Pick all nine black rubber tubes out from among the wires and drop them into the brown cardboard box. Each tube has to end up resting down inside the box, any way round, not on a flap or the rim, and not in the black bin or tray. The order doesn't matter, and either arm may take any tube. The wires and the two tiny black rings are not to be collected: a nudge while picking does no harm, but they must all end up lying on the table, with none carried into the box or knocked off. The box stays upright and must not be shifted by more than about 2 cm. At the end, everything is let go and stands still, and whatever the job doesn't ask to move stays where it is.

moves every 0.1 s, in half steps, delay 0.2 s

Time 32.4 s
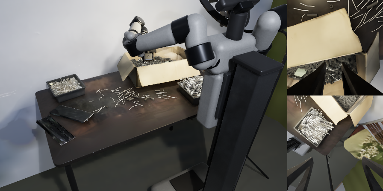C535 R606594550485595527536480591089e672548488 L505658555496599516400496495027e493596474

L496596392484528497500e485568440
L501604418486524496500e498578454
L503608432486522496500
L506598460491516497500
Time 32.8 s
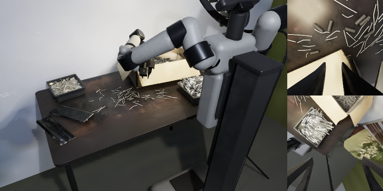C535 R606594550485595527536480591089e672548488 L504674533498600506401497516027e488606461

L518582479492512494500e510512505
L514560498497506497500e504482518
L491534511
L490510514
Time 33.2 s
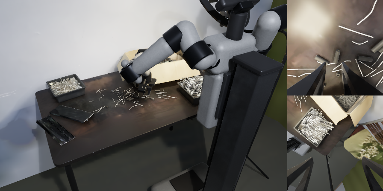C535 R606594550485595527536480591089e672548488 L507695523501600498404502527027e490616457

L501506502
L507502502
L505502503
L501500502e499492504
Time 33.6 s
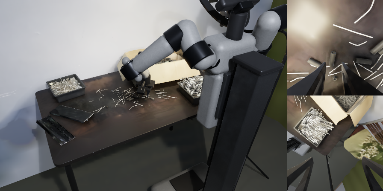C535 R606594550485595527536480591089e672548488 L505698525499600500404499527027e490614458

Le499490503
hold
L499498503
hold
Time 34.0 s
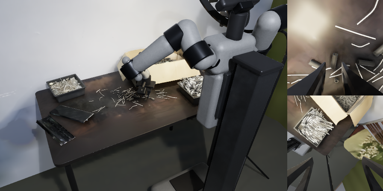C535 R606594550485595527536480591089e672548488 L505698524500600499404500527027e490614459

hold
hold
hold
hold
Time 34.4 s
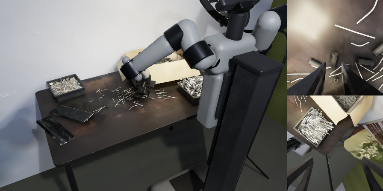C535 R606594550485595527536480591089e672548488 L505698525500600499404500527027e490614459

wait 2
L502510499500494500500
L502520499500488500500
L500520500500492500500
L505524490e499480511
L504518492e499468515
L499506503
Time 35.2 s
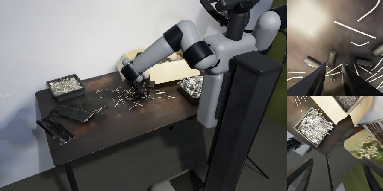C535 R606594550485595527536480591089e672548488 L505701525500600500402500521027e490615459

L500500500500500500500
L500500500500500500500
hold
hold
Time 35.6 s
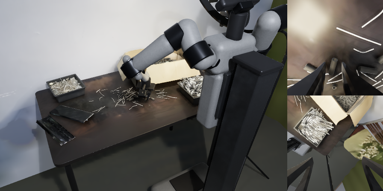C535 R606594550485595527536480591089e672548488 L505702525500600499402500521027e491613460

hold
L501500502
L503502503
L503502503
L503502503e501476515
L498502501500500500480e501474515
L496498501500500500480
L499500503500500500491
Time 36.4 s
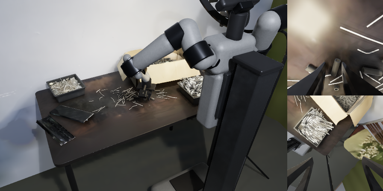C535 R606594550485595527536480591089e672548488 L506704525501600499402501522028e491613461

hold
hold
hold
hold
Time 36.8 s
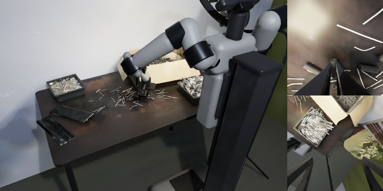C535 R606594550485595527536480591089e672548488 L505703525500600500402500522009e491611462

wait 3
L500476500
L500452500500498500500
L498420507504492501500
L488400514508488506500
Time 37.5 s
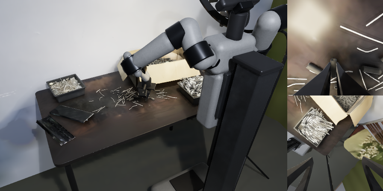C535 R606594550485595527536480591089e672548488 L507702524502600498402502521009e490609462

L487388530510484505500e485414494
L491382543512482505500e496408506
L494384571515480506500
L492394585515478506500
